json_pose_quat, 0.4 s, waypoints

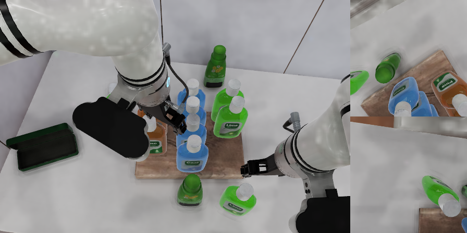R 274 -106 242, 18 1 -98, -8 100 0, 56. L 350 86 287, 15 -9 -98, 53 85 0, 55. Camera 102 55 764, 48 2 -88, 4 -100 0
{"right": {"position": [0.274, -0.106, 0.242], "rotation": [0.088, -0.038, 0.995, 0.002], "gripper": 0.056}, "left": {"position": [0.350, 0.086, 0.287], "rotation": [0.084, 0.273, 0.958, -0.023], "gripper": 0.055}}

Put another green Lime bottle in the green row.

{"right": {"position": [0.257, -0.085, 0.211], "rotation": [0.087, -0.043, 0.995, 0.002]}, "left": {"position": [0.354, 0.189, 0.318], "rotation": [0.083, 0.269, 0.959, -0.020], "gripper": 0.056}}
